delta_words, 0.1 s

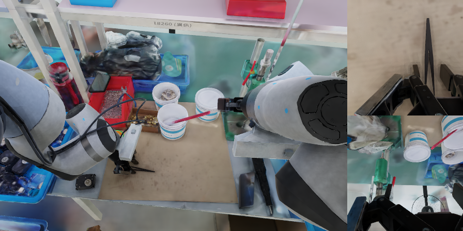R 184 425 384, 3 73 68, -100 0 5, 88. L -157 790 384, 37 93 -6, -16 0 -99, 37. Camera 811, 0 77 63, 100 0 0

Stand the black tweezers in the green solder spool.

R right 0 L down 2 near 1 tipaway 0 close 4
